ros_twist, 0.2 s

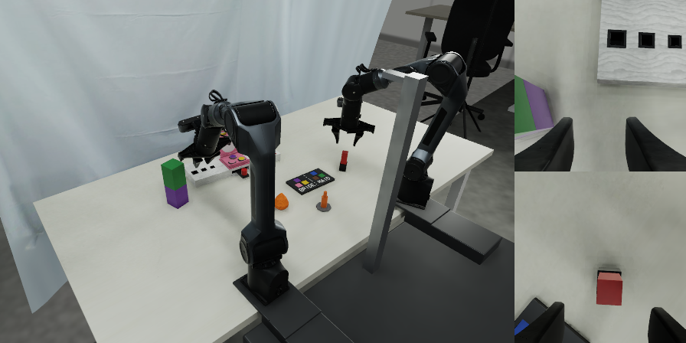R 256 -257 122, 18 -21 -96, -80 -60 -2, 50. L 406 218 134, 50 -1 -87, -1 -100 1, 31. Camera -481 634 722, 69 -48 -54, -58 -82 0

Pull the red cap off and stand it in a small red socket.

right_twist: {linear: {x: 0.000, y: -0.002, z: 0.003}, angular: {x: 0.02, y: 0.01, z: -0.01}}
right_gripper: {position: 0.050}
left_twist: {linear: {x: 0.000, y: 0.000, z: 0.000}, angular: {x: 0.00, y: 0.00, z: 0.00}}
left_gripper: {position: 0.030}
